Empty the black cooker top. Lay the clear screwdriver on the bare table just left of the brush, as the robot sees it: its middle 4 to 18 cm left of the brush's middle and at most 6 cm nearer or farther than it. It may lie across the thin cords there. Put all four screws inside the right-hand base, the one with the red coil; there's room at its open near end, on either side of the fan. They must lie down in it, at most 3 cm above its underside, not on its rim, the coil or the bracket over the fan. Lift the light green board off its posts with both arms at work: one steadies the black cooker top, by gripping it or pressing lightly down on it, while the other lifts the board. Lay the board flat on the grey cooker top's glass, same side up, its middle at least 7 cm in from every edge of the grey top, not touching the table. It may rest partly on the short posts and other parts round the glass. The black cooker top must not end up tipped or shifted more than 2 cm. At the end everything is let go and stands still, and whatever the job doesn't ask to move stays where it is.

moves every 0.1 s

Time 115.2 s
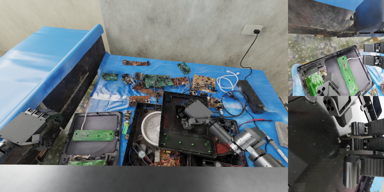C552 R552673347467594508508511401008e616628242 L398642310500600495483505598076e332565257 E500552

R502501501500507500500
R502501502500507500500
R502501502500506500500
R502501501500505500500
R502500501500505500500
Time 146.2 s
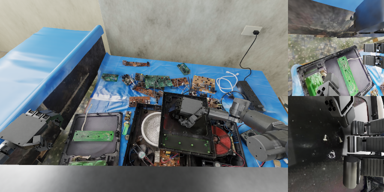C552 R547677346475596484565504424000e611606288 L397644310500600496482504598077e332566258 E500552

R503501499
R503500499
R502501499
R502501500
R502501500
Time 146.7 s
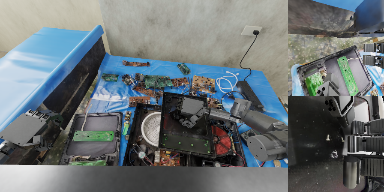C552 R548677346475596484565504424000e612606288 L397644310500600496482504598077e332566258 E500552

R502501499
R503501499
R503501499
R503501500
R502501500
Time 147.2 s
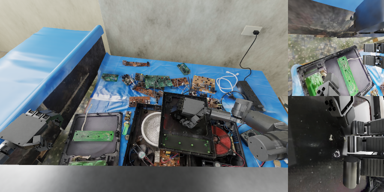C552 R549677346475596484565504424000e612606287 L397644310500600496482504598077e332566258 E500552

R502501499
R502501499
hold
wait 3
R501501500
R502501500
